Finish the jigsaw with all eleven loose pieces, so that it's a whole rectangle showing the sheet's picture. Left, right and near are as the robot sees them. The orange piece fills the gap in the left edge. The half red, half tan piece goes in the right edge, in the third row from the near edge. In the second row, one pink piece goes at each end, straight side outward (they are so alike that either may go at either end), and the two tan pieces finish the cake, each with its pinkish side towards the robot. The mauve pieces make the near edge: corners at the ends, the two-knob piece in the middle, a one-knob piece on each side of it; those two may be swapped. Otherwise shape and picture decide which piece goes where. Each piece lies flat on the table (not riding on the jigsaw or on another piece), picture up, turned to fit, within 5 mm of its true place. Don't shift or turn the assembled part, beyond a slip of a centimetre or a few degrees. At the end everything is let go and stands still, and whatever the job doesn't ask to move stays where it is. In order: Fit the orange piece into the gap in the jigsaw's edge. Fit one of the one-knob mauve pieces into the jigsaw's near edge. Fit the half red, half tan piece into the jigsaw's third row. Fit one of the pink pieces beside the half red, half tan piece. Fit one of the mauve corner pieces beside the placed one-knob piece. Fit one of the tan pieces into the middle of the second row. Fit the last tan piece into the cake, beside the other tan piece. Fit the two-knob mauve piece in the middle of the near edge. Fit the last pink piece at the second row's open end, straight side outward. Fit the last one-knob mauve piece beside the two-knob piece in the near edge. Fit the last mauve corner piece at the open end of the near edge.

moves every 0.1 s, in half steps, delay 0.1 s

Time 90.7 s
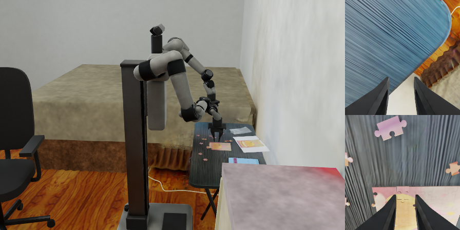C521 R565714689502600500599498488023e521646625 L564700764501600499447501585030e505590787

R492500499
R490500499
R490500499
R490500499
R496500498
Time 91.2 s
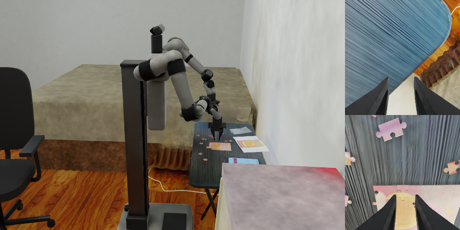C521 R565714689501600500599499488023e522645625 L564700764501600499447501585030e505590787

hold
hold
hold
R474494498500484502515
R448488497500466502515
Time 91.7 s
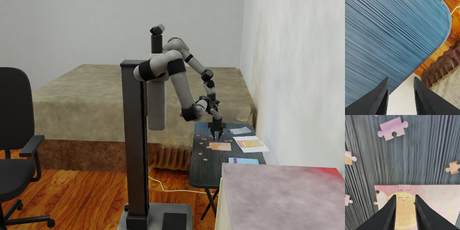C521 R564713689501600500599499489025e522645624 L564700764501600499447501585030e505590787

R432490496500462500509
R437494492500470500500
R447494493500476498500
R468492498500482496500
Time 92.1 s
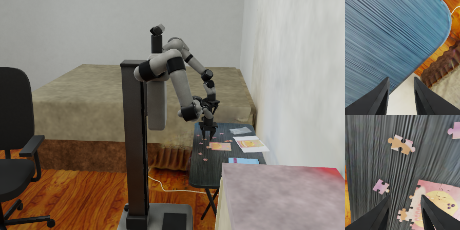C521 R549712688497600500599503511036e520642617 L564700764501600499447501585030e505590787

R478492501502478494500
R484494501502476494500
R482496499500476496500
R488496501500482496500
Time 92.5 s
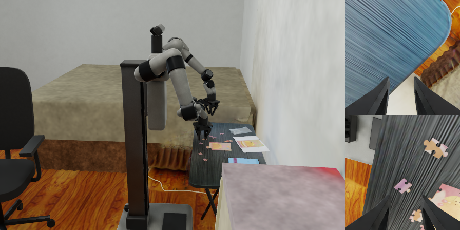C521 R542712688498600499597502525036e519639613 L564700764501600499447501585030e505590787

R500494504504448496500
R508496505504412496500
R510496495500400496500
R510496495500400496500
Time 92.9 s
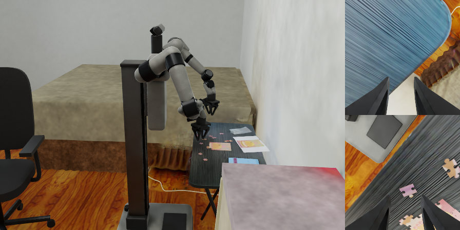C521 R540712689498600500576501565036e521633609 L564700764501600499447501585030e505590787

R512502495500442498500
R512508495500484498500
R506512502
R502514506
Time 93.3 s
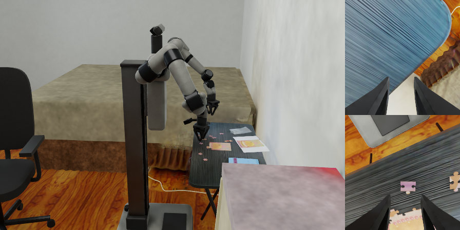C521 R542712687500600498550502587036e524626607 L564700764501600499447501585030e505590787

R499514508
R499514510
R499508512
R499502512
